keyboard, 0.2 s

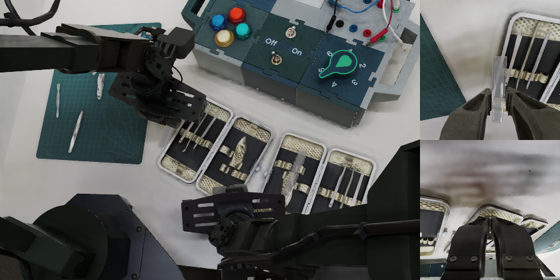R -100 693 121, -23 87 44, -97 -21 -8, 0. L -193 655 240, -5 99 -11, 93 0 -36, 13. Camera 712, -18 94 29, 98 18 0

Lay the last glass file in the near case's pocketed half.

R> d2 f3 s1 L> d25 f1 s13 e2 x4
